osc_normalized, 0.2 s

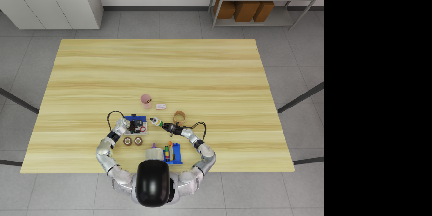R 335 -46 78, 41 83 -39, -91 36 -19, 20. L 329 119 57, 11 -46 -88, 97 25 -1, 41. Camera 14 -26 1101, 40 0 -92, 0 -100 0

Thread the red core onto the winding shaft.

[0.000, 0.000, 0.000, 0.000, 0.000, 0.000, 1.00, 0.003, -0.007, -0.018, 0.000, 0.000, 0.000, 0.05]
